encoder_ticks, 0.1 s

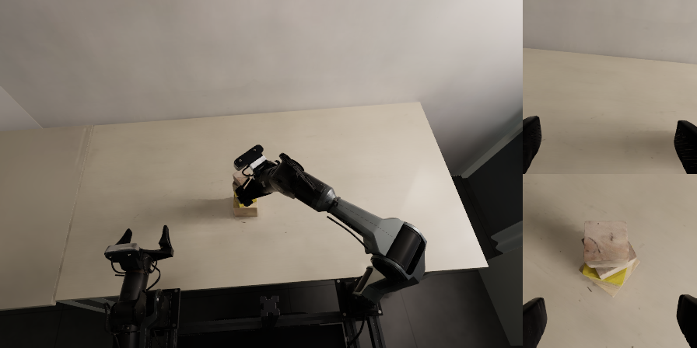R joints 53 90 -83 -7 59 16, 274 -12 259, 40 29 -87, 58 -82 -1, 98. L joints 2 1 -1 -7 20 2, 178 298 189, 97 -1 -24, 1 -100 8, 100. Camera -127 -7 1015, 49 -3 -87, -7 -100 -1
2646,3069,1103,1971,2723,2235,98,2072,2056,2035,1971,2276,2075,100

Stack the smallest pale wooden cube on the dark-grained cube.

2681,2971,1223,1925,2666,2288,100,2072,2056,2035,1971,2276,2075,100
